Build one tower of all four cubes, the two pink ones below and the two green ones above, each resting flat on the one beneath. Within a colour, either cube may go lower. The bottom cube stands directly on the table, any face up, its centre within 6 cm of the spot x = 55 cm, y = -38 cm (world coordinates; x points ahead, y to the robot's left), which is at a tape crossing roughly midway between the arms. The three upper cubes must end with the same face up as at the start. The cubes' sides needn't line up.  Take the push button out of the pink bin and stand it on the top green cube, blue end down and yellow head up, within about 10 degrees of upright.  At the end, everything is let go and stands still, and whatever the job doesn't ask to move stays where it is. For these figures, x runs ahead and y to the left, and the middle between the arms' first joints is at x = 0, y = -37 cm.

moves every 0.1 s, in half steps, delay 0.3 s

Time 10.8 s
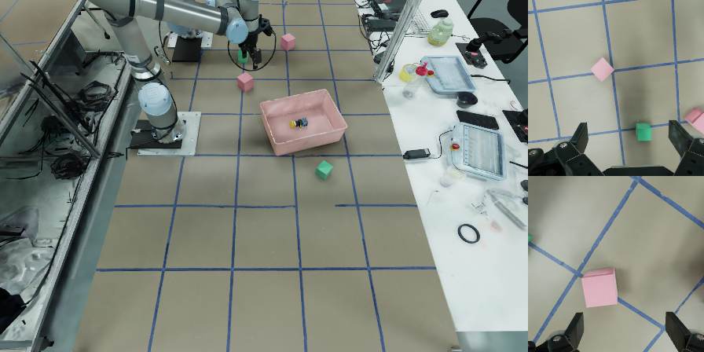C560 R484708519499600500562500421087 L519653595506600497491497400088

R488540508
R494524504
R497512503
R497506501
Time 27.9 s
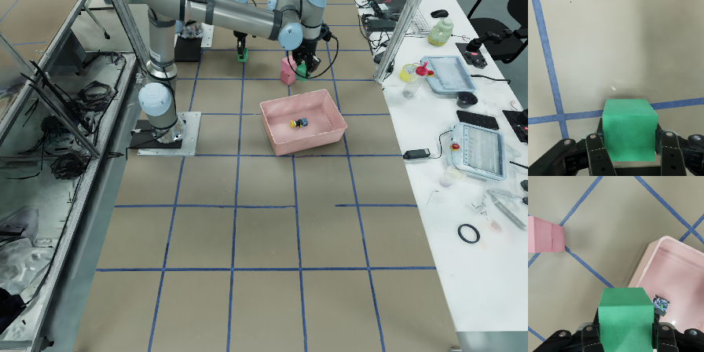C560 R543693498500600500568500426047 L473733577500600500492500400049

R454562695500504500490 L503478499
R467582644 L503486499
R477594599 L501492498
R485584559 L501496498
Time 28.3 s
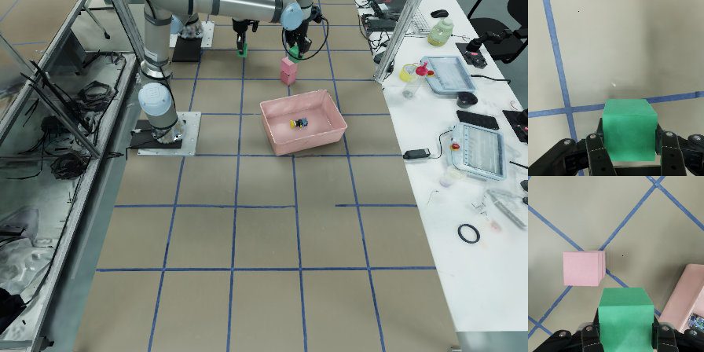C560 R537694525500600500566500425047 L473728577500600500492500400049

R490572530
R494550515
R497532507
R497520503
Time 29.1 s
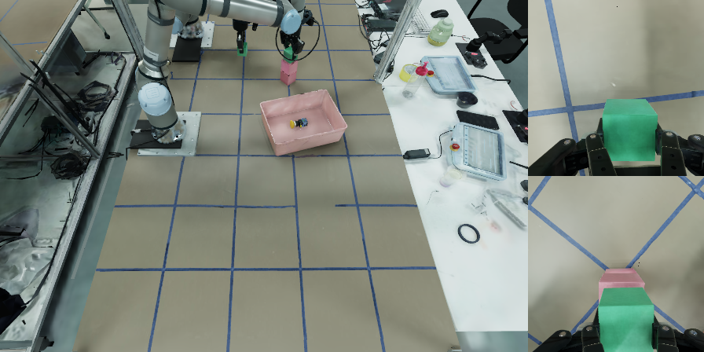C560 R534707537501600500565500424047 L473727576500600500492500400049

R497506501
hold
hold
hold
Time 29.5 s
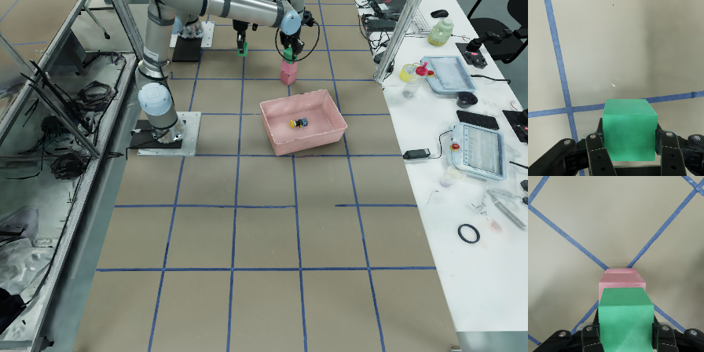C560 R534708537500600500565500424047 L473727576500600500492500400049

hold
hold
R502496501500500500540
R502496501500500500540
R502496501500500500540
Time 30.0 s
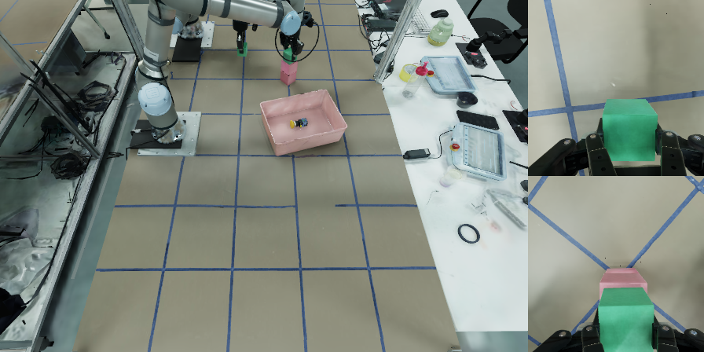C560 R533708537500600500565500424047 L473727576500600500492500400049

R502496501500500500540
R501472498500500500538 L503472499
R501448498500500500520 L505444498
R499418471503504497500 L526404485501512498490
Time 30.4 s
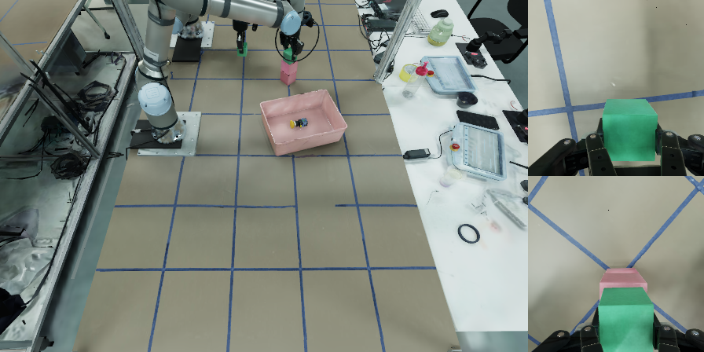C560 R534708537500600500565500424067 L473727576500600500492500400049

R497392445505506493500 L543372474501524498490
R494404394513514484500 L576358451501540498490
R491424349518520477500 L606350431500552500490
R487460315524524469500 L635362413500562500490
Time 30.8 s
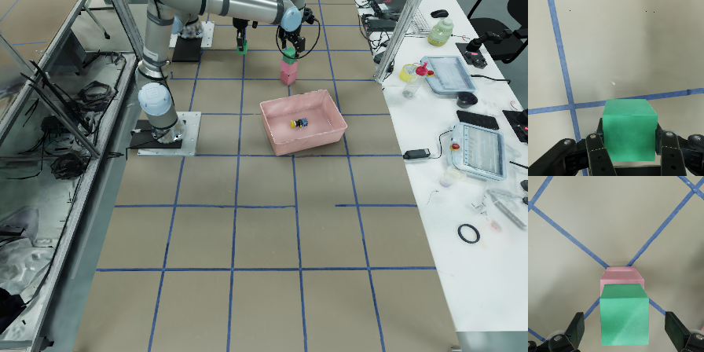C560 R534701536501600500565500424087 L475720576499600500490500401049

R487490296526528463500 L657378398500566500490
R484514286525528461500 L671398389500570500490
R483530283526530459500 L681414382500570500490
R484540281524530458500 L687428378500572500490
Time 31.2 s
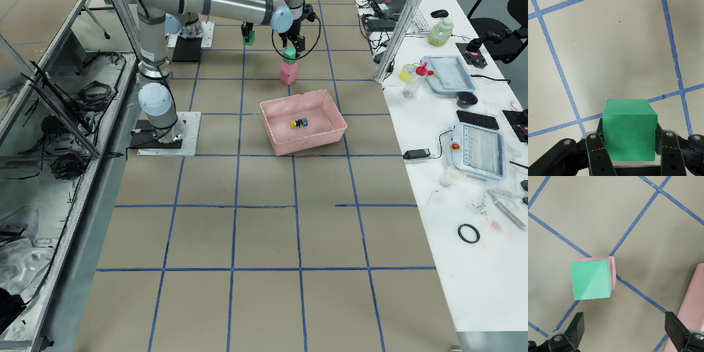C560 R533693518511599508558500419087 L488703567500600500468500405049

R484544281523530455500 L690438375500572500490
R486550282521530455500 L682456378500564500490
R488552283519530454500 L675472384500556500490
R492556300517526459500 L640504408500538500490
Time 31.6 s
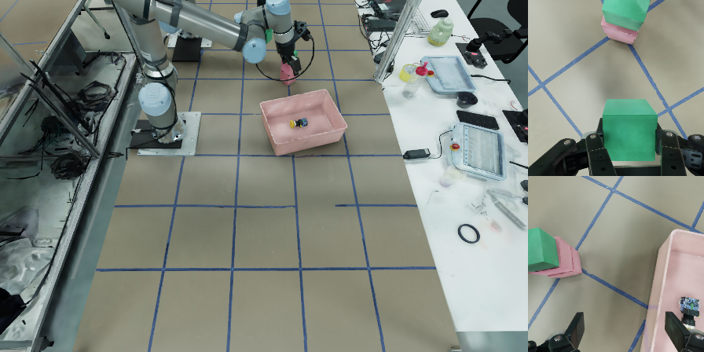C560 R532697491529594516547500412087 L510692553500600500442500419049

R496558315513524464500 L604532431500524500490
R505560362509516473500 L566542456500514500490
R515560400505512483500 L539544473500508500490
R515552441504506491500 L521532485
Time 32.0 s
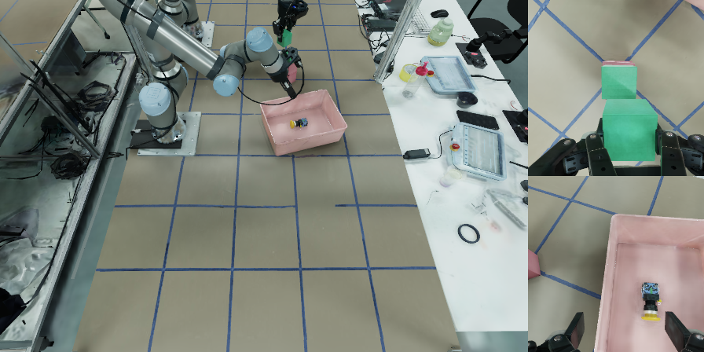C560 R531703466547586519536500407087 L529690541500600500426500433049

R515542469502504494500 L512520492
R511528485 L506512496
R507518494 L503506497
R503510497 L503502499
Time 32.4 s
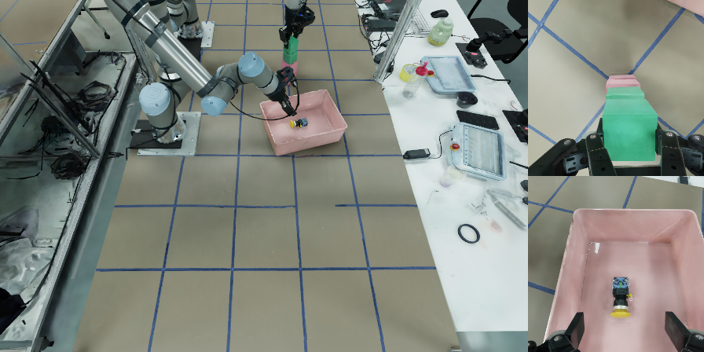C560 R533710454554582518532500405087 L533695538499600500424500435049

R500506500
R498504499
hold
hold
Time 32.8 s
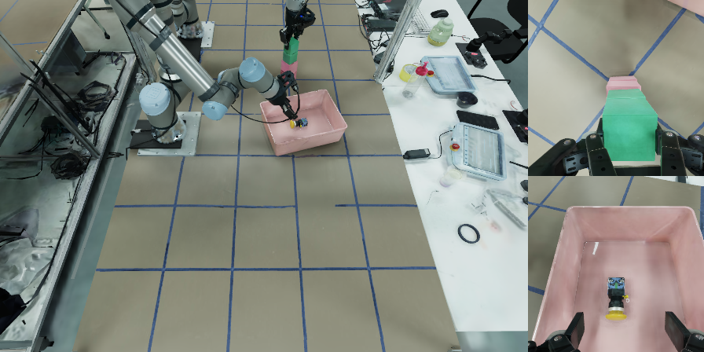C560 R534712454555582518532500405087 L534695537500600500424500435049

hold
hold
hold
hold
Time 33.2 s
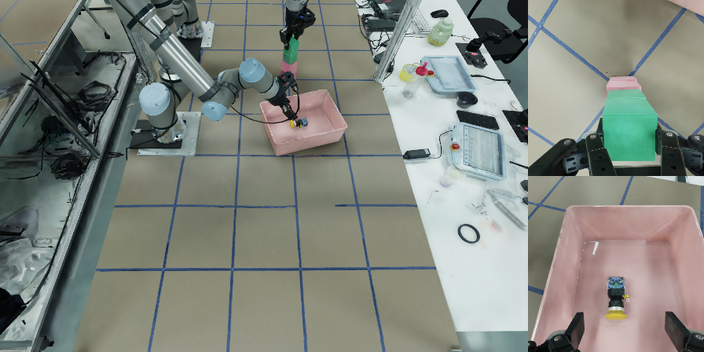C560 R534712454555582518531500405087 L534695537500600500424500435049

R513518505502500501475 L500500500500498500539
R525538513506502502475 L500500500500498500539
R544568520509506504475 L500500500500498500539
R560590527514508503490 L500500500500500500539
R571608533514508503487 L500472500500500500535
R576618536512508503500 L499446502500500500519
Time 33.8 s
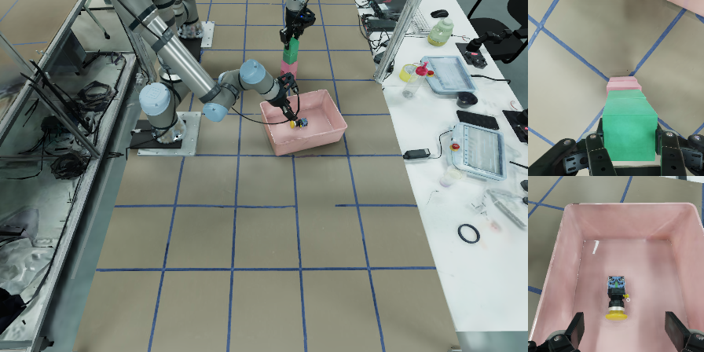C560 R535715454554582519531502405075 L534695537500600500424500435053

R571608533509506504500 L506414528
R564598529506504502500 L513388557
R549574522504502502491 L527400608
R537554515502500501491 L537418652
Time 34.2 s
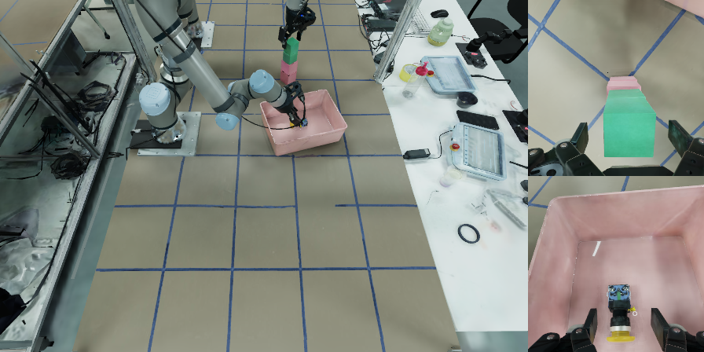C560 R543728458554582522528507404062 L534692537499600501424500435087

R524534510500500500460 L543452684
R515520506500500500460 L547480706
R507510503500500500460 L544504702
R504506502500500500460 L543518695
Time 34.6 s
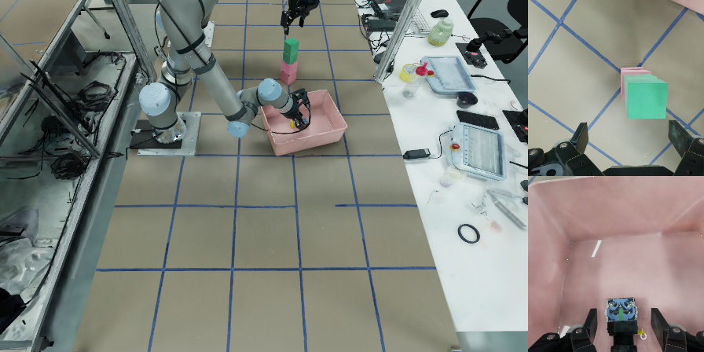C560 R549737460553582522527509404055 L538681551500600500424500435087

R504502502500500500460 L534520663
R502502501500500500465 L529520635
R501502503500500500465 L521516597
R499502502500500500465 L513510568
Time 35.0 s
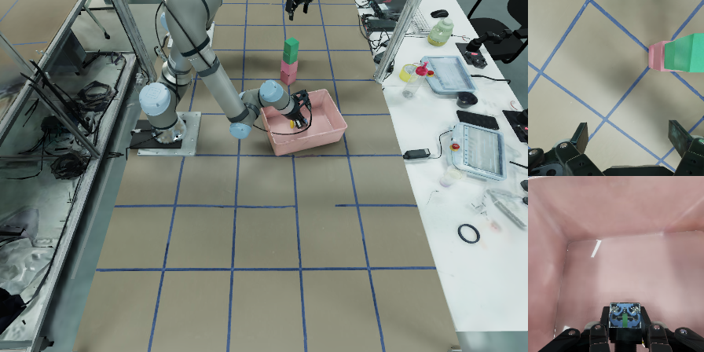C560 R550738461553582522527509404034 L543682575500600500424500435087

R499472502 L507506542
R499444502 L503502525
R499418502 L501500513
R502402501 L500500506
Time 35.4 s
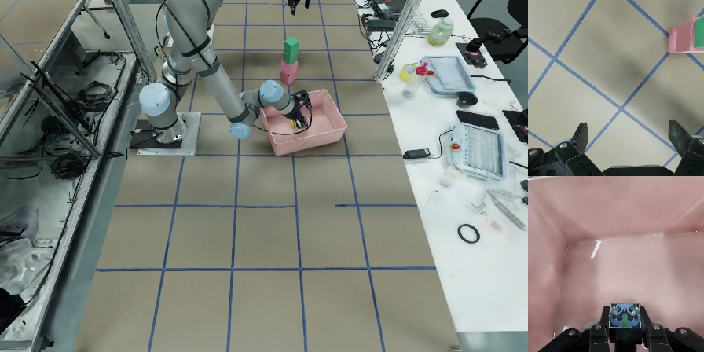C560 R550738461554581522527509404034 L546683586500600500424500435087

R502414501
R502430501
R500454500
R500470500
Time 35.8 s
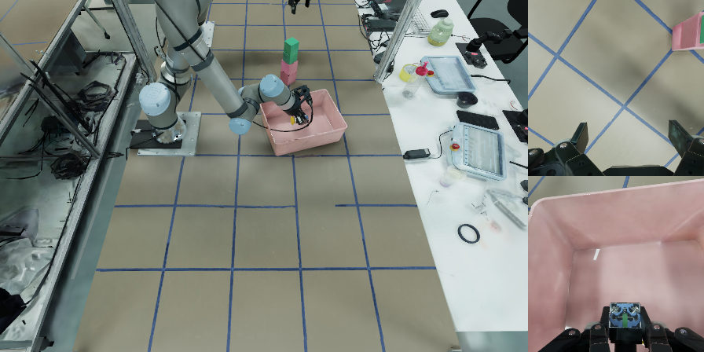C560 R550729461553582522527509404034 L546684587500600500424500435087

R500482500
R502488501
R503492499
R503494499
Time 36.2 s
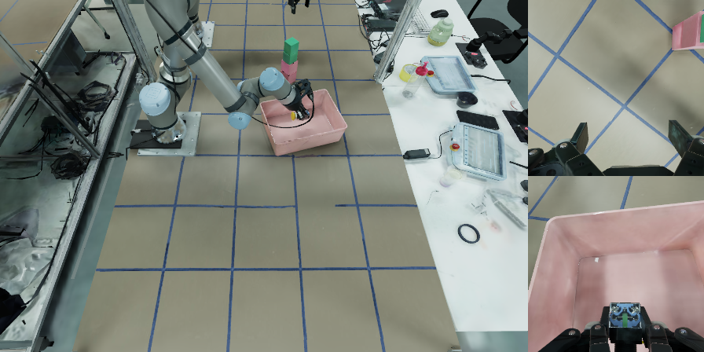C560 R550724461553582522527509404034 L546684588500600500424500435087

R503496499
hold
hold
hold
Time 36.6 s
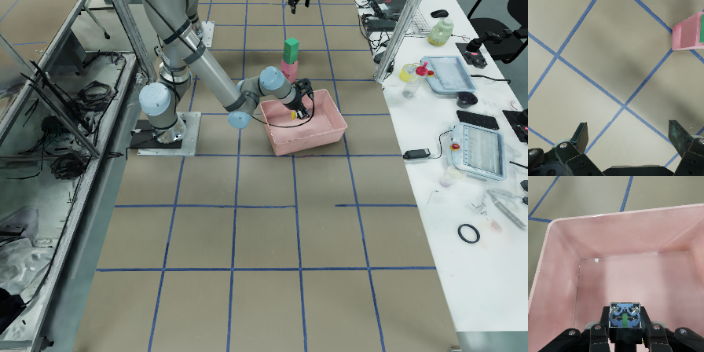C560 R550723461553582522527509404034 L546684587500600500424500435087

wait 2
R498476504
R498450506499500502490
R494416519496510516490
R491388533491520531490
R485378557490532550490
R480374576489540565490
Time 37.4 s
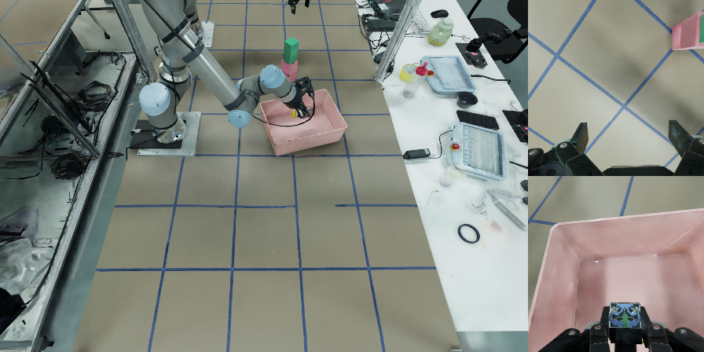C560 R550719461553582522526509404034 L546684587500600500424500435087

R473382597491546574490
R467390612493550579490
R464402624497552581490
R462412634501552582490
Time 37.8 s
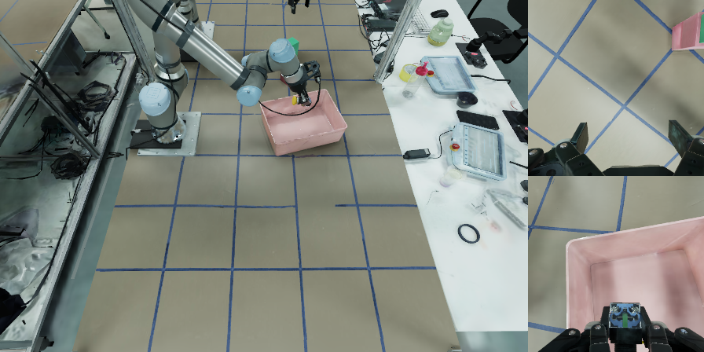C560 R549706468536592513511510401034 L546683587500600500424500435087

R460424639507552583490
R459432646512552585490
R461438648518552583490
R461440653522552583490
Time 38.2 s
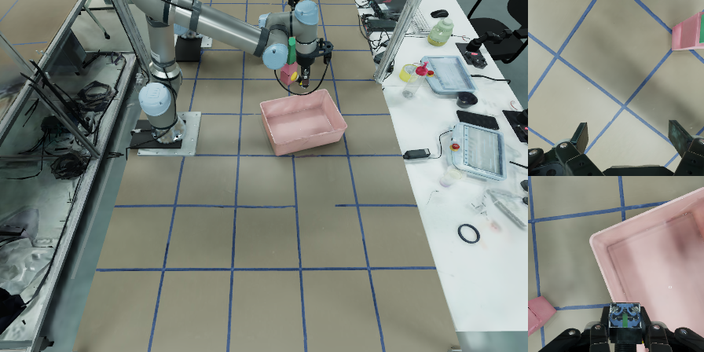C560 R546694483506599509487509401034 L546684587500600500424500435087

R463444653529552581490
R464444656533554578490
R466448657540554577490
R467450658543554574490
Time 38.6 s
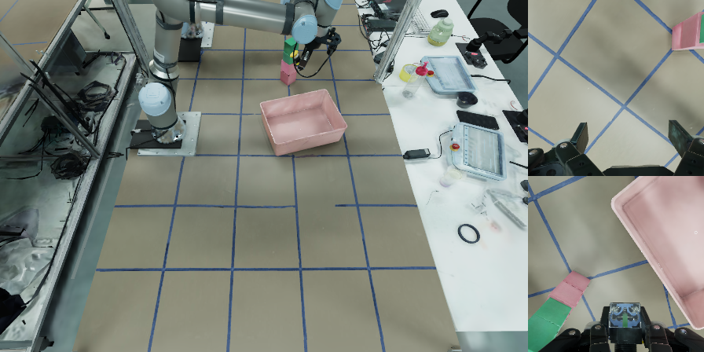C560 R541686501475595519463509408034 L546684587500600500424500435087

R470462661541548564490
R472472663538540555490
R478502632526528537490
R484528602516518524490
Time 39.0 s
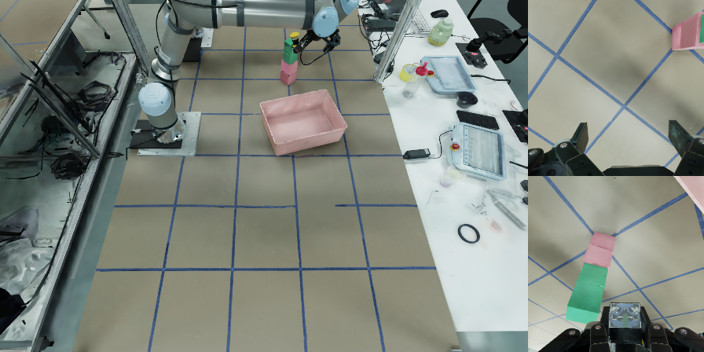C560 R537680520454578542441508420034 L546684587500600500424500435087

R489538565510510513490
R493544538505506509490
R494534519
R496524509
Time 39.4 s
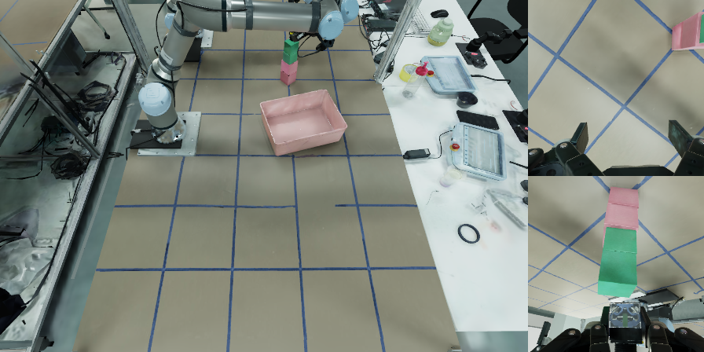C560 R534680535449566555431507428034 L546684587500600500424500435087

R498516506
R498510504
R499508502
R499506502
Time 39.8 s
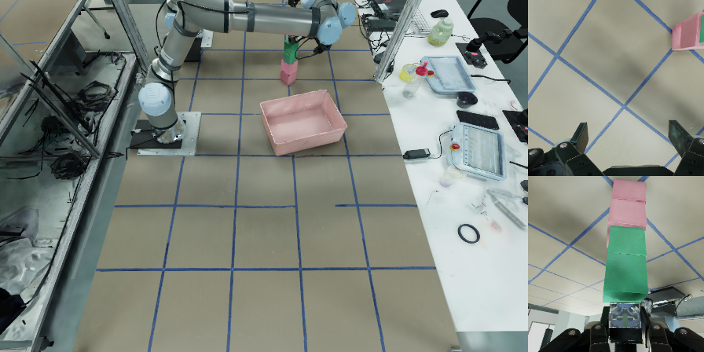C560 R534683537449564557430507429034 L546684587500600500424500435087

hold
hold
hold
hold
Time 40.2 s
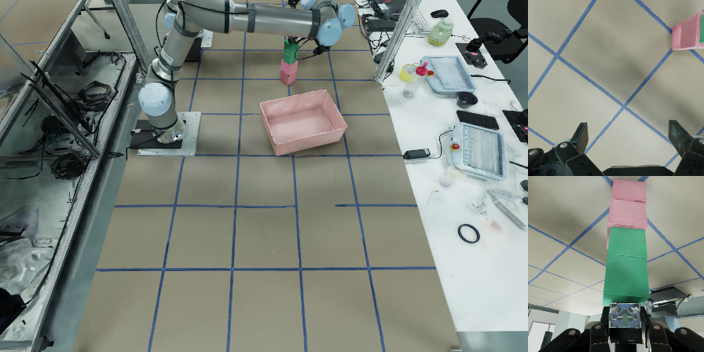C560 R534684537448564557430506429034 L546684587500600500424500435087

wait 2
R501500498
R500502500
R500504500
R500506500
R500508500
R500508500
R500508500
R500508500
R500508500
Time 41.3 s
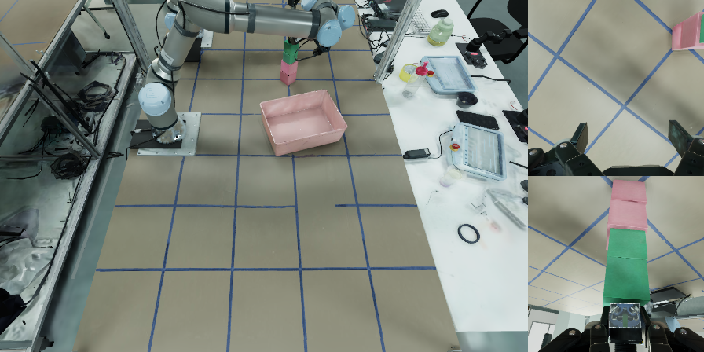C560 R534685537448564557430506429034 L546684587500600500424500435087

R500510500
R500510500
R500510500
R500500500
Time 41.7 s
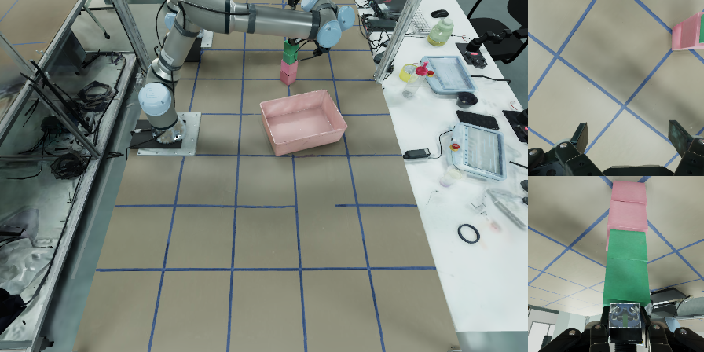C560 R534686537448564557430506429034 L546684587500600500424500435087

hold
hold
R500496500
R500494500
R500494500
R500496500
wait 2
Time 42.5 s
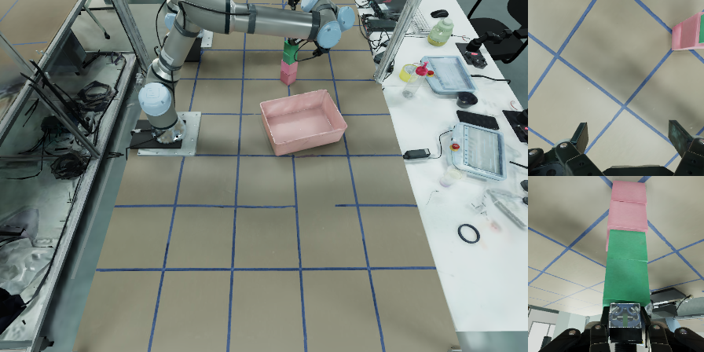C560 R534686537448564557430506429034 L546684587500600500424500435087

hold
R501498498500500500540
R501498498500500500540
R500498500500500500540
R500498500500500500540
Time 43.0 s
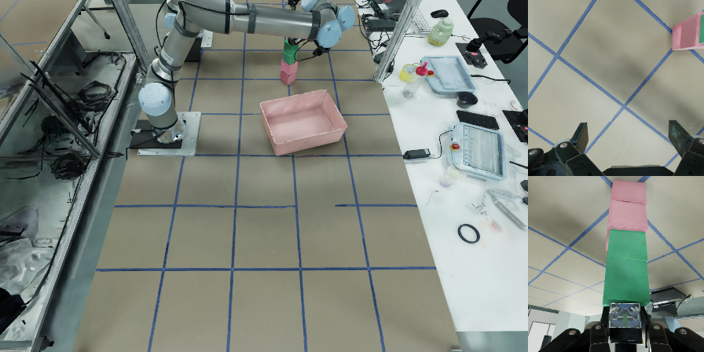C560 R534685537448564557430506429034 L546684587500600500424500435087

R514482482500500500540
R529464467500500500532
R548434446500500500515
R561414430500500500514
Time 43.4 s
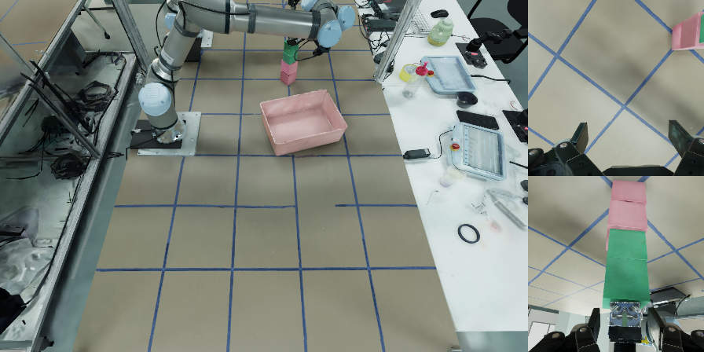C560 R534685537448564557430506429071 L546684587500600500424500435087

R560406434500500500510
R553406440
R538426455
R526444469
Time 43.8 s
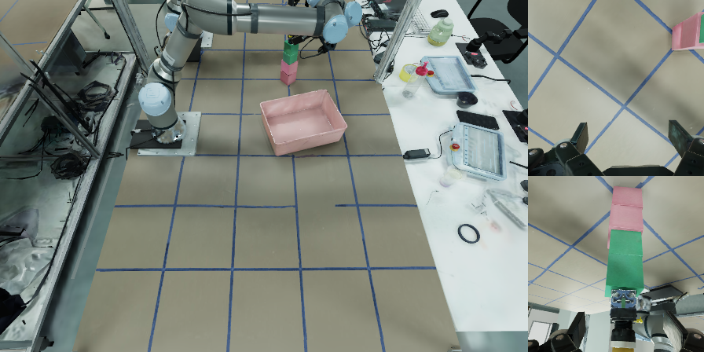C560 R540677531448564557430506429087 L546684587500600500424500435087

R516466483
R508482490
R505492493
R503498497
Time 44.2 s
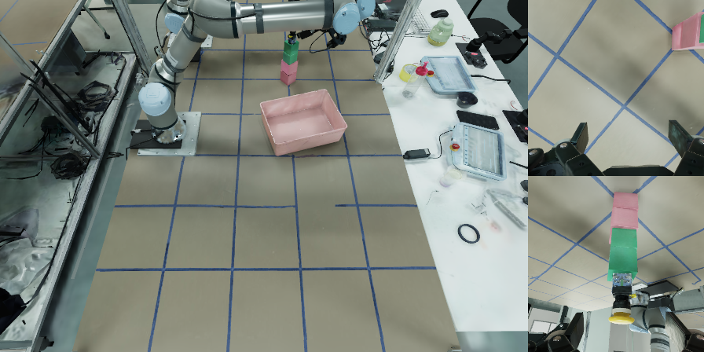C560 R544668526448564557430506429087 L546684587500600500424500435087

hold
hold
hold
hold
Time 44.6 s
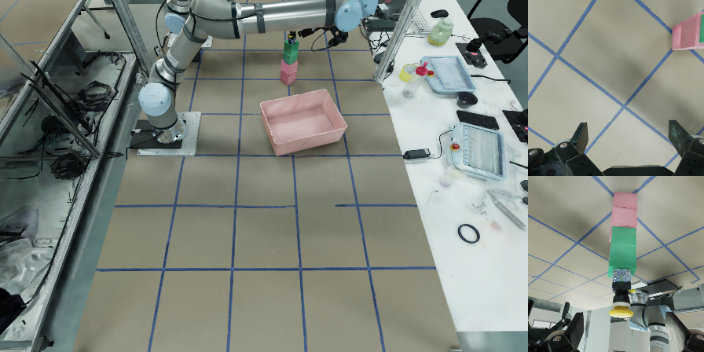C560 R544666525448564557430506429087 L546684587500600500424500435087

hold
hold
hold
hold
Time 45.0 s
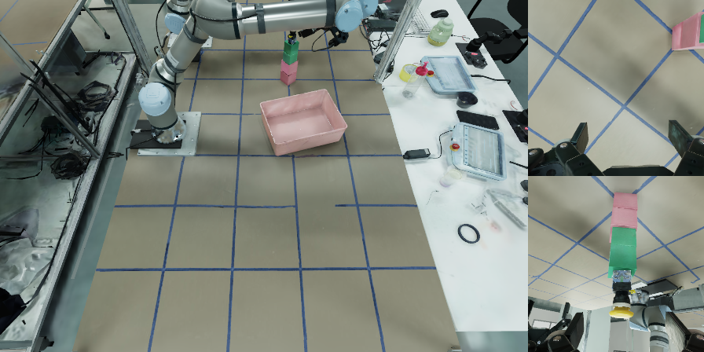C560 R545666525448564557430506429087 L546684587500600500424500435087

hold
hold
hold
hold
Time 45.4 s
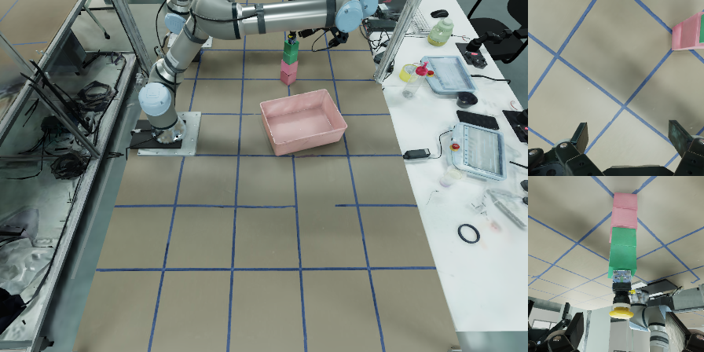C560 R545667525448564557430506429087 L546684587500600500424500435087

hold
hold
hold
hold
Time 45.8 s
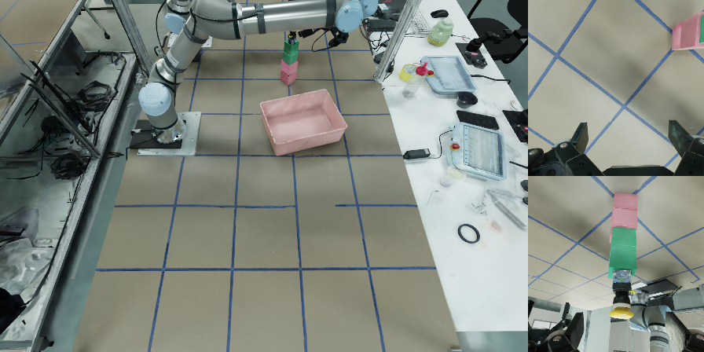C560 R545667525448564557430506429087 L546684587500600500424500435087

done
